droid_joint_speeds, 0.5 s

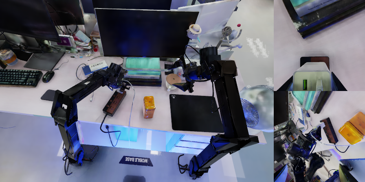R joints 13 94 117 -77 -37 69, 340 -130 333, 33 66 -67, -59 -42 -69, 74. L joints -19 105 83 -37 -3 1, 422 142 104, 45 -17 -88, -36 -93 0, 43. Camera -132 6 877, 57 3 -82, 9 -100 3

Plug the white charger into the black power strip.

[0.00, 0.00, 0.00, 0.00, 0.00, 0.00, 0.15, 0.00, 0.01, -0.04, 0.05, 0.00, 0.00, 1.00]
